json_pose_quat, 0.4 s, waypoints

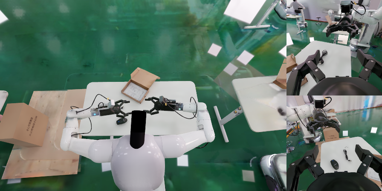R 348 -55 375, 18 98 -12, 98 -19 -12, 95. L 336 43 377, 13 -98 -14, -98 -15 10, 95. Camera -131 -35 1479, 45 -2 -89, -6 -100 -1
{"right": {"position": [0.348, -0.055, 0.375], "rotation": [0.453, -0.602, -0.447, -0.482], "gripper": 0.095}, "left": {"position": [0.336, 0.043, 0.377], "rotation": [0.456, 0.593, -0.467, 0.472], "gripper": 0.095}}

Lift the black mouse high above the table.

{"left": {"position": [0.337, 0.061, 0.352], "rotation": [0.444, 0.604, -0.472, 0.464]}}
